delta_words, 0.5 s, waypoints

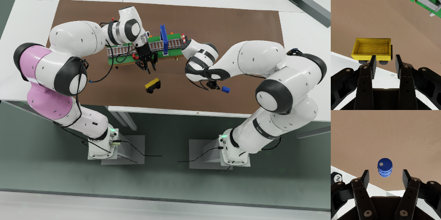R 334 991 475, 65 71 -28, 39 0 92, 61. L -70 951 541, 30 83 -47, 82 3 58, 35. Camera 1042, 1 95 30, 100 -1 0

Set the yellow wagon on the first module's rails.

R right 2 down 1 near 3 tipaway 0 open 1 L right 10 down 33 near 1 ccw 1 tipright 2 close 1
